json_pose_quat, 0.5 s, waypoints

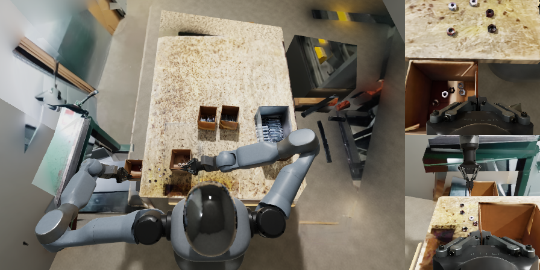R 282 143 119, 4 80 -60, 100 -5 1, 3. L 270 457 -28, -1 -42 -91, -100 4 0, 3. Camera 12 10 1281, 38 0 -93, -3 -100 -2
{"right": {"position": [0.282, 0.143, 0.119], "rotation": [0.306, -0.646, -0.618, -0.327], "gripper": 0.003}, "left": {"position": [0.270, 0.457, -0.028], "rotation": [0.153, 0.678, -0.703, 0.150], "gripper": 0.003}}

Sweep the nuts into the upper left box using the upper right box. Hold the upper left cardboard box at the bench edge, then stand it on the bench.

{"right": {"position": [0.213, 0.153, 0.112], "rotation": [0.313, -0.644, -0.621, -0.320], "gripper": 0.000}, "left": {"position": [0.230, 0.456, -0.029], "rotation": [0.157, 0.676, -0.704, 0.152], "gripper": 0.000}}
